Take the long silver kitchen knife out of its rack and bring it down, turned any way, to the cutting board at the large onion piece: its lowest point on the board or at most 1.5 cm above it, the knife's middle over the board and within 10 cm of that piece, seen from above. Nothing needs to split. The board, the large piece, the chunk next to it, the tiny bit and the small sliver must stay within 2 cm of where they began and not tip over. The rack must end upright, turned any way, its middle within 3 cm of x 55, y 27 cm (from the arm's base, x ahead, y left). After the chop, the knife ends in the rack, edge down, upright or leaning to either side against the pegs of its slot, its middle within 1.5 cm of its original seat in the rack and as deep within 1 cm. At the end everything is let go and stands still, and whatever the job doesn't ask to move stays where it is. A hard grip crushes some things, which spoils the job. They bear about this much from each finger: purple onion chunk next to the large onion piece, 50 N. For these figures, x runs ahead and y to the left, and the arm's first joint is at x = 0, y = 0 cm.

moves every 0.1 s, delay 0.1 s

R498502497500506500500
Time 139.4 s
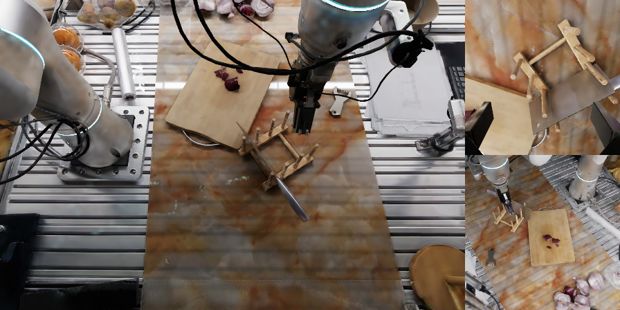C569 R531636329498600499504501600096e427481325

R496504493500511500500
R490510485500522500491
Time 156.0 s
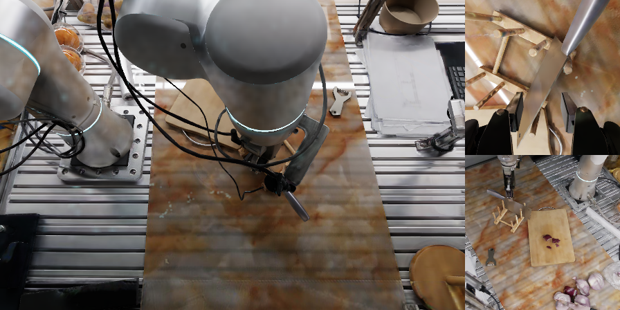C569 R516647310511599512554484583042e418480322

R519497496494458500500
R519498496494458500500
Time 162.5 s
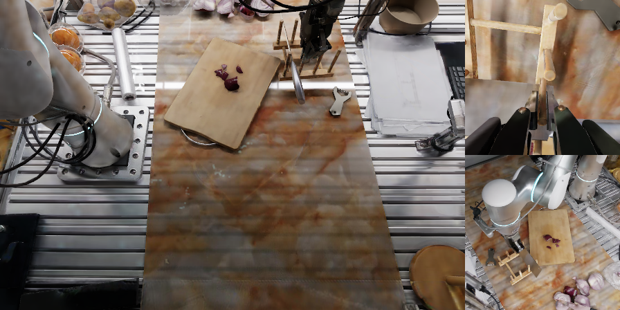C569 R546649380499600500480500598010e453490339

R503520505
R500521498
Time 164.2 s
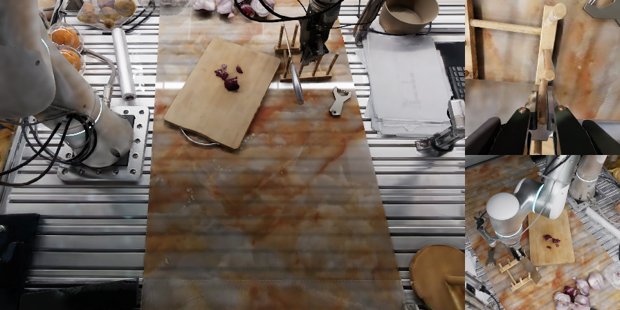C569 R547658384500600500481500598015e459494343

R499501498500500501509
hold
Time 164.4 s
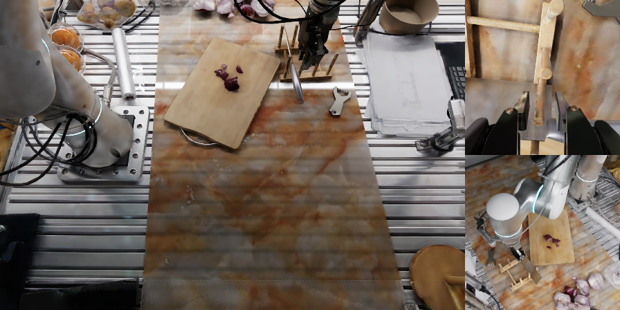C569 R547659383499600500481500598029e459494343

R500499502
hold
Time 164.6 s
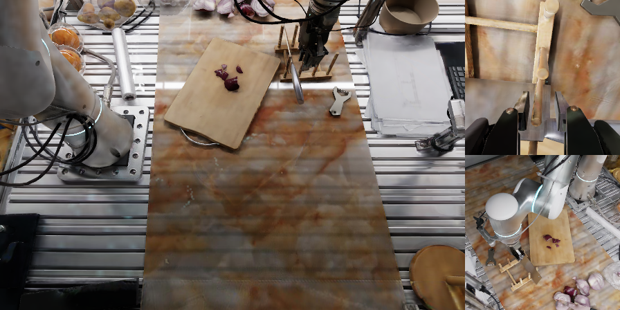C569 R547659383499600500481500598029e459494343

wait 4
R500492501
R500485500
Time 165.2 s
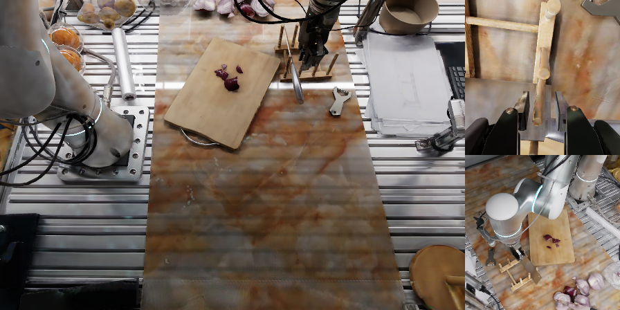C569 R547659383499600500481500598029e459494343

R502472501501500499512
R503464501501500499512
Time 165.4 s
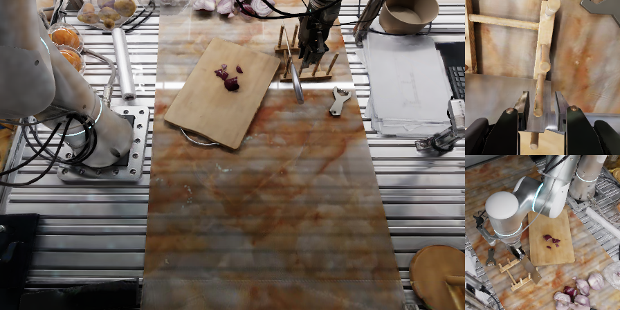C569 R546655383499600500481500598029e457492342

R504454501500501499524
R504448502500501499513
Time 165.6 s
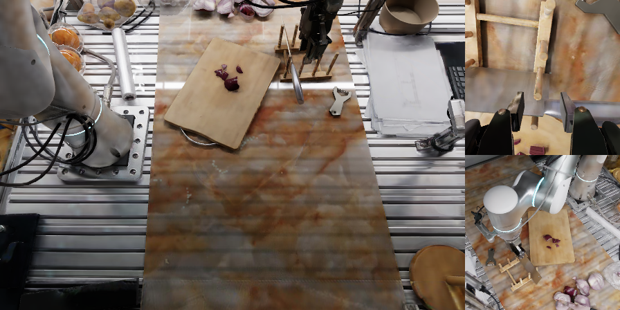C569 R546648382498600499481500598041e453490340

R505458503501500499516
R506470503502500498505
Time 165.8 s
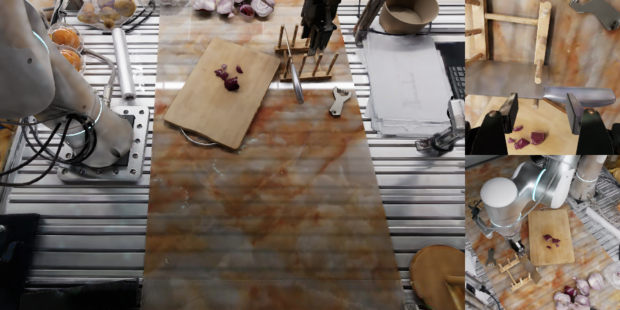C569 R545641382498600499481501598053e450488339

R503487500
R500496499
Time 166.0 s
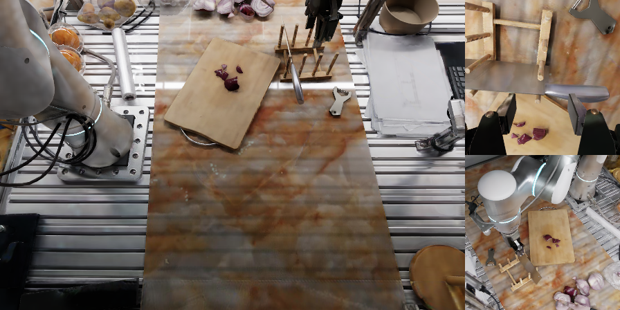C569 R547634383500600500481500598057e447487338

hold
R499501499
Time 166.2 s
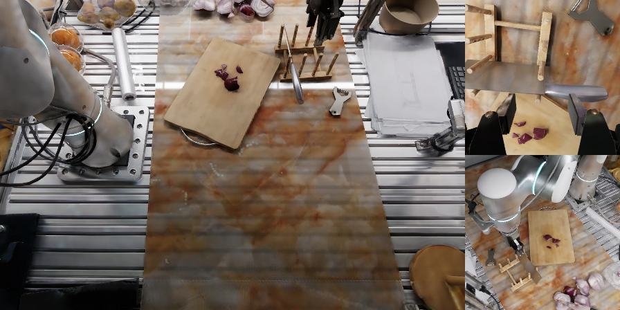C569 R547633383500600500481500598057e446487337

R499501499
R499501499
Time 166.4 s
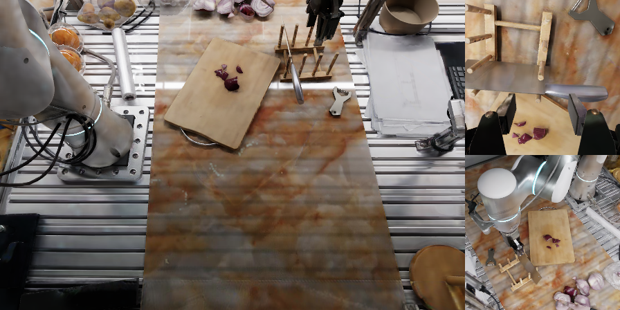C569 R547633383500600500481500598057e446487337

hold
hold
